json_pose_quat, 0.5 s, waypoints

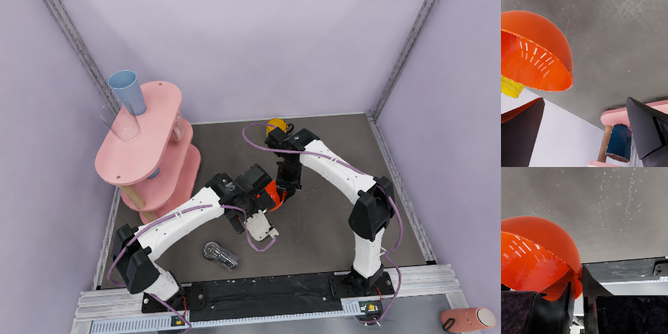R 263 -74 160, -1 8 -100, -25 -97 -7, 6. L 246 47 181, 22 -24 -95, -47 83 -32, 88. Camera -138 42 972, 55 -2 -84, -7 -100 -2
{"right": {"position": [0.263, -0.074, 0.160], "rotation": [0.039, -0.991, 0.126, 0.012], "gripper": 0.006}, "left": {"position": [0.246, 0.047, 0.181], "rotation": [0.075, -0.258, 0.952, -0.145], "gripper": 0.088}}

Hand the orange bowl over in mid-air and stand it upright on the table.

{"right": {"position": [0.282, -0.110, 0.148], "rotation": [0.122, -0.990, 0.069, -0.015], "gripper": 0.000}, "left": {"position": [0.298, 0.177, 0.244], "rotation": [0.280, -0.349, 0.892, 0.069], "gripper": 0.089}}
